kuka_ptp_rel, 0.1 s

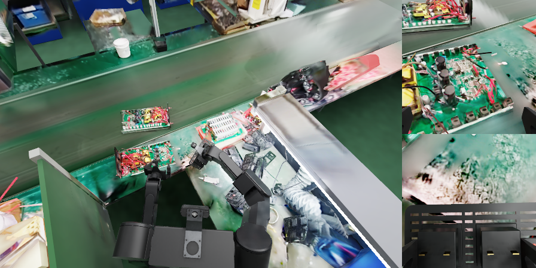R joints -49 16 54 -76 -42 20 65, 526 -4 74, 31 41 -86, 89 -45 11, 88. L joints -1 -5 1 112 6 1 -43, 448 221 96, 93 -2 -38, -1 -100 2, 99. Camera -86 -9 1227, 56 0 -83, 5 -100 3

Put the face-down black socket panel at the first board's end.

R: PTP_REL {A1 -1.54, A2 -2.18, A3 0.69, A4 4.01, A5 -0.14, A6 1.64, A7 -0.60}
R: GRIP(73.6)
